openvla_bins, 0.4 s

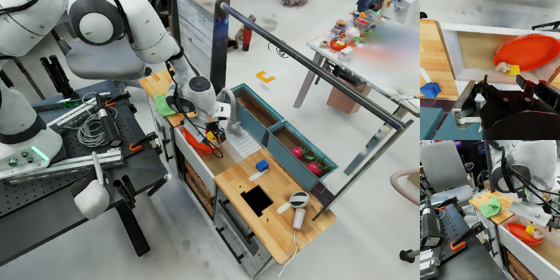R 21 -15 1137, 16 50 85, -62 -62 48, 77. Camera 927, 1 -60 -80

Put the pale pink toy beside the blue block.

125 131 137 129 128 129 227
